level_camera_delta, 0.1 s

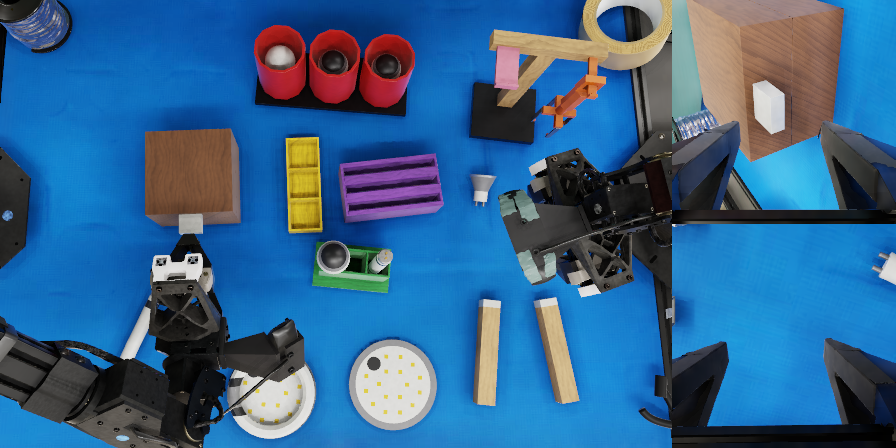R 273 693 109, -17 98 -6, -32 0 95, 52. L -134 675 82, -5 53 85, 2 85 -53, 42. Camera 757, 4 98 17, 100 -4 0

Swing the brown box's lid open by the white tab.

R492499508504484498499 L496503511502499501499
